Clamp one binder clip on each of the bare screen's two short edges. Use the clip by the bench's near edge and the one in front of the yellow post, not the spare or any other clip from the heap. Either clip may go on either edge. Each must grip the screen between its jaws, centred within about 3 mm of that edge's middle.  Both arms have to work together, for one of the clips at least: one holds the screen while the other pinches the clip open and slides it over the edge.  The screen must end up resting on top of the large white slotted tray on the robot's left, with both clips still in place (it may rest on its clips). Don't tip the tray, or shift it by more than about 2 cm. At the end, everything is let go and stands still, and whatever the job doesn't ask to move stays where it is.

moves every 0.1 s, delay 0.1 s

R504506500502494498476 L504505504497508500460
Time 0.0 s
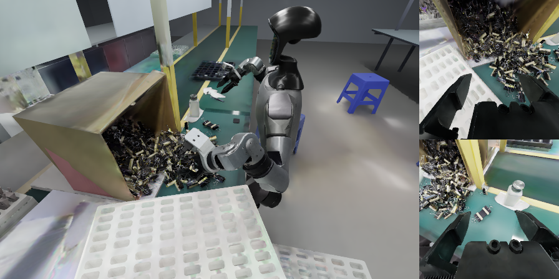C537 R510600480424562481479505598082e576592475 L483602351435560547555496583082e544598333

R508513500504488497476 L508510507494515499460
R510517500505484496487 L510513510492520499472
R509516501506483497500 L510512512492522500492
R510515502507483497500 L510512512492523500500
R510516502507483497500 L510512512492523500500e509486490
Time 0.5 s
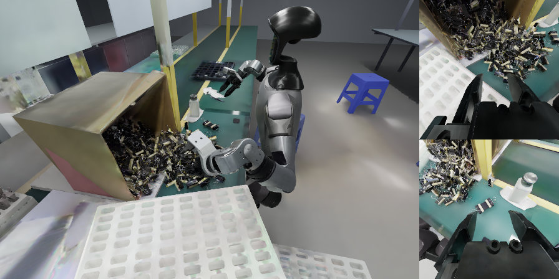C537 R514606480432567470462503592058e581590475 L487607353447566554572502569041e547597332

R510516502507483497500 L510512511492523500500e508483489
R511517502507483497500 L511512513493523500500
R512517501507483497500e507487503 L509511513494522500500
R512517501507483497500e506485505 L510512512493522500500
R510516500505483497500 L511513510492522500500e498484492
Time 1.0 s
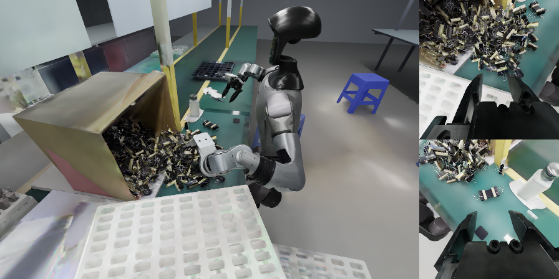C537 R520615481446574461440498580058e584587475 L492613358468573560591507541041e549592329

R509516500505484498500 L511513509492522500500e497482492
R511517501505483497500 L511512510493522499500
R511517502507483497500e497489506 L510511512494522500500
R511516502507483497500e495487507 L510512511493522500500
R511516501505483497500 L510513509492522500500e488484496
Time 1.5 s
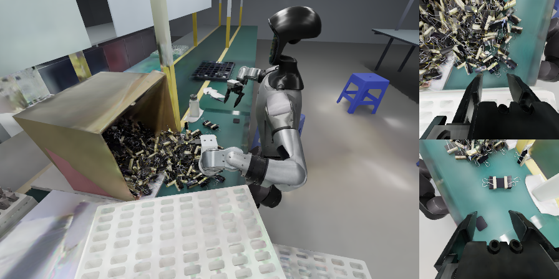C537 R525623481461580455422496562058e583584477 L497619362489581558599508508041e547587327

R510517500504484497500 L510513508492521499500e487482496
R511517502506483496500 L511513509493521499500
R513518502506483496500e492492506 L511513512495521499500
R512517502506483496500e491490507 L510513509493521499500
R511516502505485497500 L510513507492520499500e483491502
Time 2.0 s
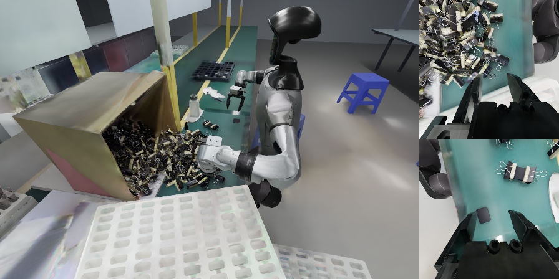C537 R531631481478586454408498540058e580582479 L502626366507587548596506474041e541582326

R508514500503487498500 L509512506493517499500e485490502
R507511502504489498500 L508510505494514499500
R505507501502493499500e495494503 L505506504498508499500
R504505501502495499500e496492503 L503504502497506500500
R503505500501495499500 L503503503498507500500
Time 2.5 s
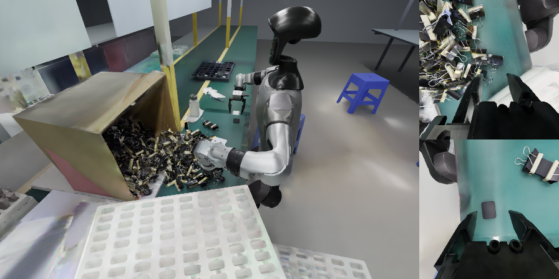C537 R535636482490589456403501523058e577581480 L506630368518591537588501453041e536580327

R501505499501495500500 L502503504498508501500e491495502
R502505501502494500500 L502503504498508500500e491494502
R503506501502494499500 L503503504497508500500
R501504501502496500500e495496502 L503503505499506499500
R501502501e497494502 L501501503499503500500
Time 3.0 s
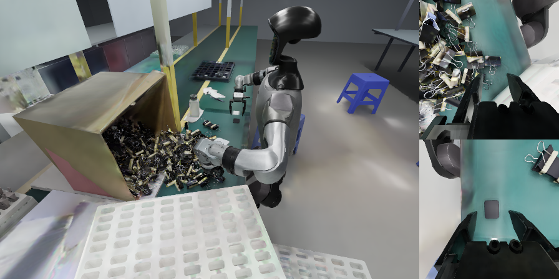C537 R536638481494590457401501516058e575580481 L507632369522592531583499444041e533580328

L499499502
R497499499 L497498501
R497498501 L497497501
R497498501 L497497502
R497498501 L498497502
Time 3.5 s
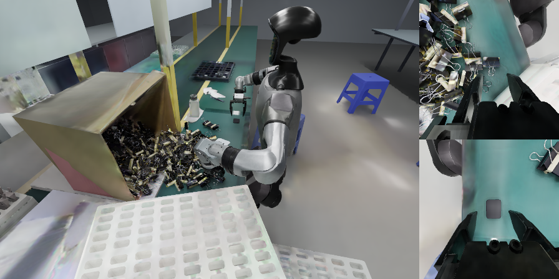C537 R537639481496590457401502514058e575579481 L508633369524593529581498442041e532580328

R498498501 L498498501
L498498501
L499499500
hold
hold
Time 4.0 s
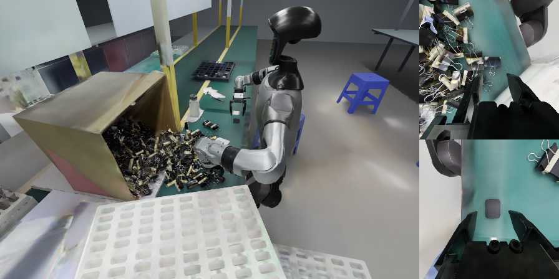C537 R537639481495590457401502514058e575579481 L507632369523593530581499441041e532580328

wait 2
R500502500 L500503500
R500505499 L500505501
R500506499 L501507502
R502508498 L501508502
R502508498500500499500 L501508503e497499501
R502508498 L500507503e496497501
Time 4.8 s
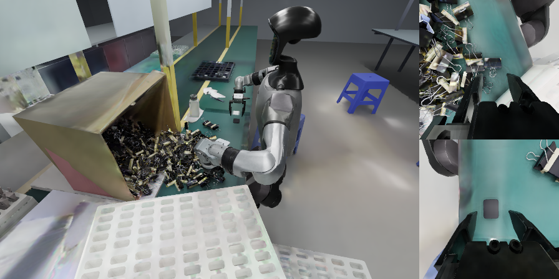C537 R536640482494590458401500515058e574580481 L507634370523593530581499441041e532582328

R502508498 L501508502
R503508498500501498500 L503509502
R503508498 L502508501
R502508498 L501508501
R502509498 L500509501
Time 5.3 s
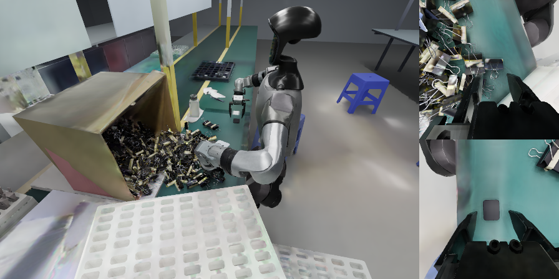C537 R536642481494590458401501516058e574581481 L508637371523593530581499442041e531582329

R503508499 L501508501
R503508499e497500500 L501508501
R503508498 L500508501
R503508498 L501508501
R502508498 L501505500
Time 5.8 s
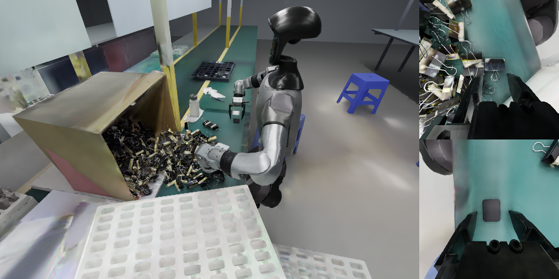C537 R536645481494591458401501516058e573582481 L508640371523593530581498442041e531584330

R502508498 L501503500
R504509498 L501502501
R503508498 L501502501
R503508498 L501502501
R503509499 L501502501
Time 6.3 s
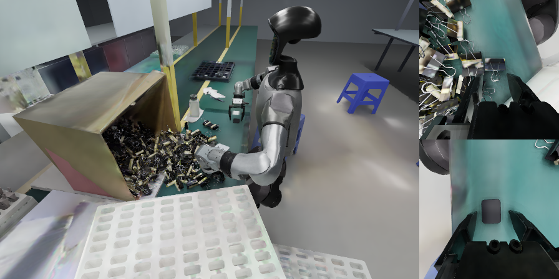C537 R536647481494590458401501516058e572584481 L508640371523593530581499441041e531584330

R500500500500500500500 L500500500
hold
hold
R502502498
R502502498499499499460 L500500500500500500460
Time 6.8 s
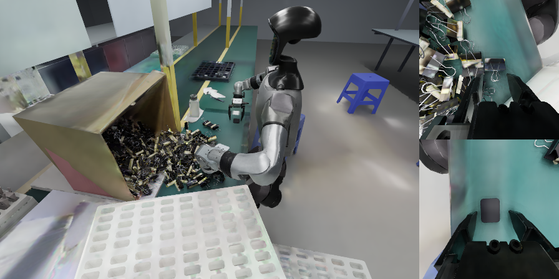C537 R535647482494591458401500516058e572584481 L508640371523593530581499441041e531584330

R501501499499499499460 L500500500500500500460
R501501499500499500460 L500500500500500500474
R501502499500500500468 L500500500500500500480
R501501499500500500468 L500500500500500500480
R501501500500500499468 L500500500500500500480
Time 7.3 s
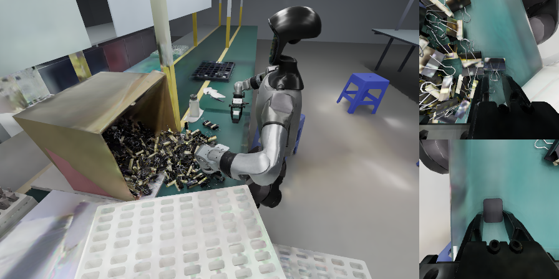C537 R535647481494590458401500515033e572584481 L507641371523593529581498442020e531584330

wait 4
R501497498 L502485504504503497490
R501494496499501500490 L503471508508505495490
R502491495 L504460512511505493490
R499487496499503501490 L506463522510500494490
R496483497500503502490 L509468530509496494490
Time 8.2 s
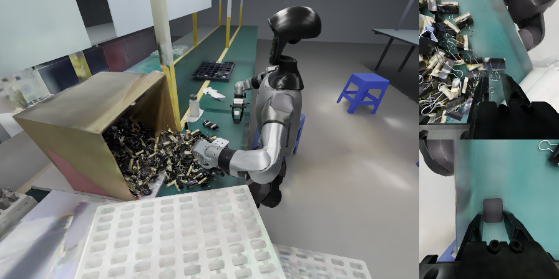C537 R537646480495590457401503516033e573582481 L508632373529589535579498438020e530581329

R495486497500502503490 L508480525506495496490
R494488497500502503490 L509489527503491498490e495494501
R495489496499503503490 L510495533502486500490e493500504
R496489497499503502490 L513498533501486499490
R496491496499503503490 L514501533500486498490
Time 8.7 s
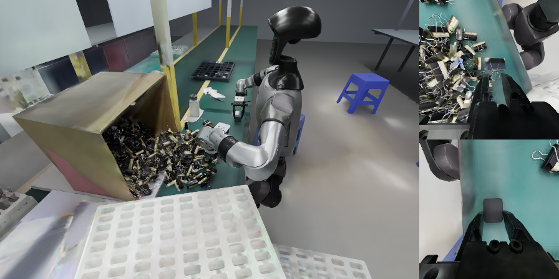C537 R538642478494590457402503520033e576578481 L511625385527586544585501447020e528580330

R495492495500503503490 L513501535499487499490
R496493495500503502490 L513501532498488499490
R495493495500503502490 L514503530496492499490
R496494495499503503490 L514503531494495500490
R497495495499503503490 L514504531494498500490
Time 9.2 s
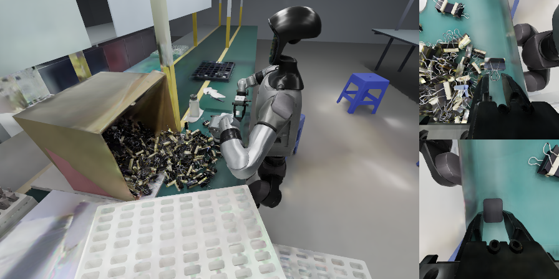C537 R538641476491589456403503525033e579576481 L516624403519585549593501463020e519589341

R497496494500503502490 L514505529492501501490
R496496494500503502490 L513506529491503502490
R497496494500504502490 L513505532491505502490
R497496494499504502490 L512507531491505502490
R497496494499504502490 L511507533491505502490
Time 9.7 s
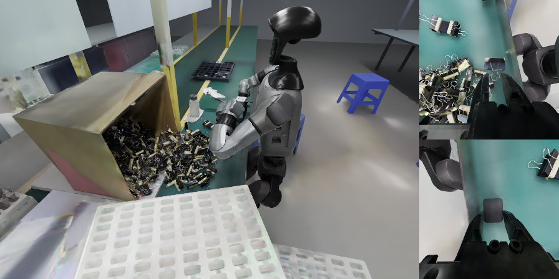C537 R539640473488589456405502531033e581574481 L522625419518589541591501458020e509593365

R496495494499503503490 L513506532492505502490
R498496493499504502490 L514512530493504501490
R498496492499504502490 L513518530494504500490
R497496494500503502490 L507514521497502501490
R497496494500503502490 L503517517
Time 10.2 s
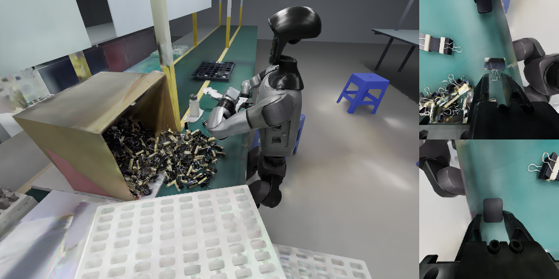C537 R540640470484588455407502537033e583572480 L527629433520593530587498450020e507589383

R498496492499504502490 L502521516
R498497490499505502490 L503522516
R498497490499505502490 L501518512
R498500490499505502490 L500513507
R498503490498505502490 L501509505
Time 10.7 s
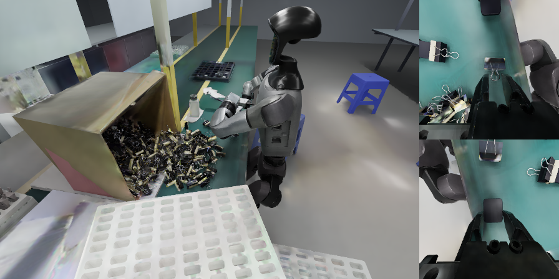C537 R540640466480588456410501543033e585571479 L528638438519594529587498451020e510591387

R499507490498505502490 L502507504e499498502
R502510489498504501490 L501507504e499497502
R499508488 L503505502507501495490
R496505488 L501503501514501492490
R493502487 L502501500518501490490
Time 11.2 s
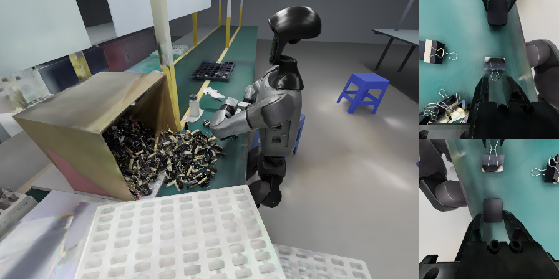C537 R540643462476586455413501549033e587574478 L528641439521592534587499451020e509592384

R494502486 L504501500519502490490
R494502487 L504502500517502491490
R495502488 L504502500515502493490
R496501490 L503502500512502495490
R498500493 L503501501507502497490
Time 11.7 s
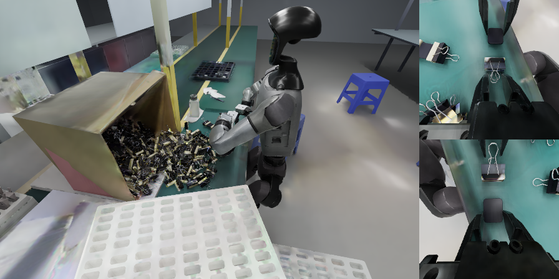C537 R537645457476586456413501549033e586576478 L527642438532576556588499452020e509596370

R498500494 L503502500506502497490
R497500493 L503502500507501496490
R495500491 L503502500509502494490
R496500492 L503502500508502495490
R498499494 L503501500505502497490
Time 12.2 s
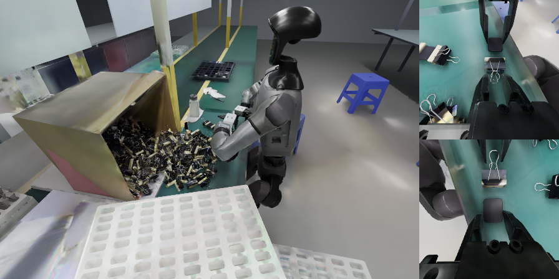C537 R536645455476586456413501549033e585578478 L527642438536568564587499452020e511598366

R499499496 L503501500
R499499497 L503501500
R499499498 L503501500
R499498498 L503501500
R499498498 L503501499
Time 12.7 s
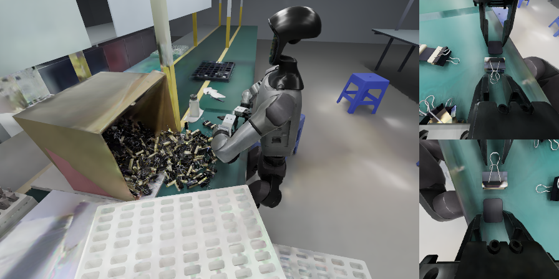C537 R536645454476586456413502549033e585578478 L527642438538564567587499451020e512598364

R499498498 L502501499
L502501499
L502501499
L502501499
L502501499
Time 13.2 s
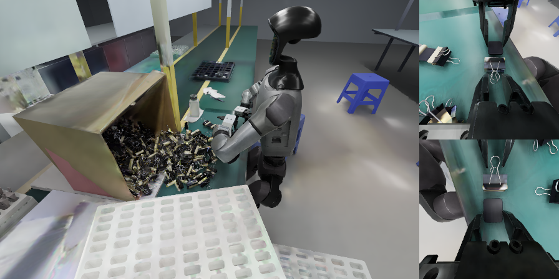C537 R536645454476586455413501549033e585578478 L527642438538564567587499451020e512598364

L502501499
L502501499
R498501498501501500490 L502501499
R496501496501502500490 L502501499
R496501494 L502501499
R497501492500503499490 L502501499
R498501494 L502501499
R498501494 L502501499
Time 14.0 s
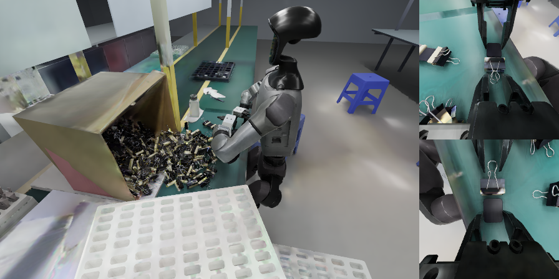C537 R534645452475587457414500551033e584579478 L527642438538564567587499451020e512598364

R498501493 L502501499
R497501491 L502501499
R497501491 L502501499
R498501494 L502501499
R500501496 L502501499
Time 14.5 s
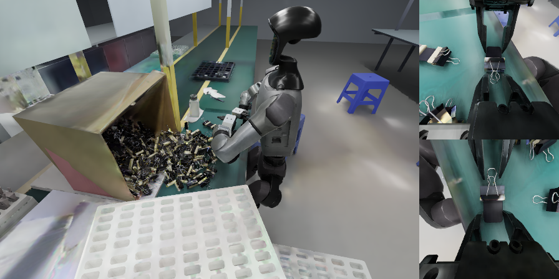C537 R533645450474587457414500551033e583581478 L527642438538564567587500450020e512598364

R501501498 L502501499
R500501498 L502501499
R500501498 L502501499
R500501498 L502501499
L502501500
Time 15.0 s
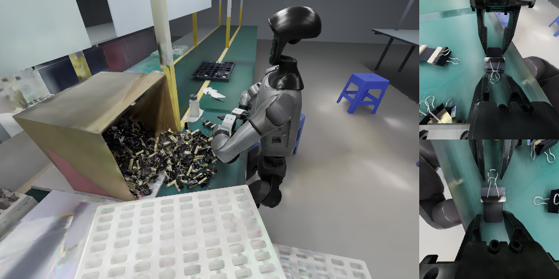C537 R533645449475587457414500551033e583581478 L527642438538564567587500450020e512598364

L502501499
L502501499
L502501499
R499500501 L502501499
L502501499
L502501499
L502501499499500500516
L502501499499500500516
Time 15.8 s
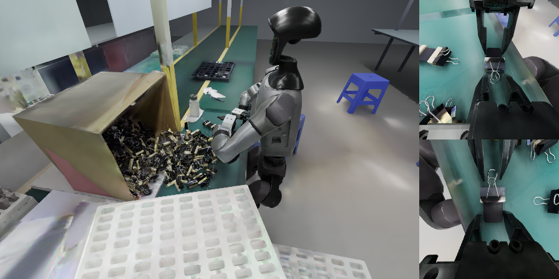C537 R532645449475587457414500551033e583582478 L527642438538564567587500450020e512598364

L502501499499500500513
L500495503
L499496503
L498497503
L498497502
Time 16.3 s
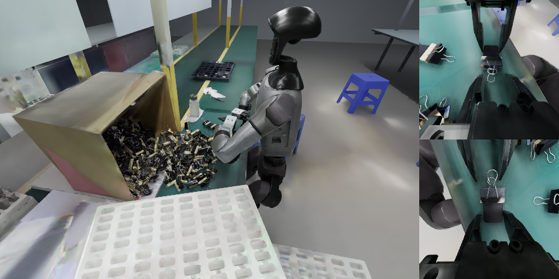C537 R532645449475587457414500551033e583582478 L529643437539565565587498450035e512599364

L498497502
L499498501
R500500500500499500516
R500500500500500500516
R500500499500500500513
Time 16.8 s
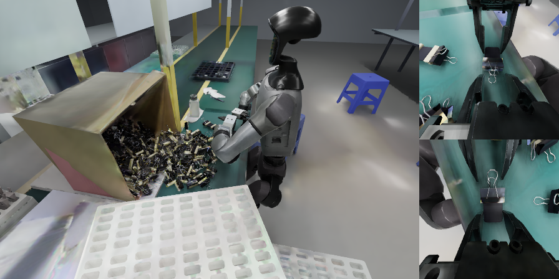C537 R532645449475587457414500551034e583582478 L528643438539565566587499450035e512599364

hold
hold
hold
hold
R506490510
R512481520
